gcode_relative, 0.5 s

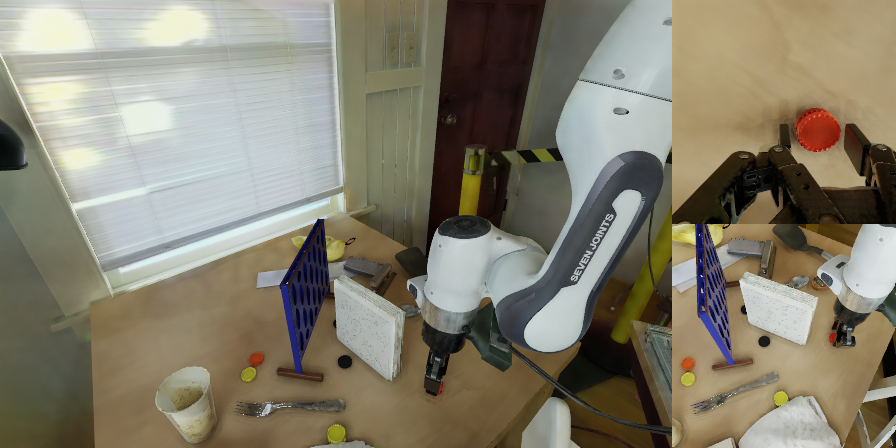R 478 78 24, 5 1 -100, 0 100 0, 45. Camera 429 522 601, 42 -78 -47, -89 -45 -7

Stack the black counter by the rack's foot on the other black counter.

G91 G1 X1.1 Y-3.3 Z22.7 A-0.2 B-0.5 C5.4 S45.2
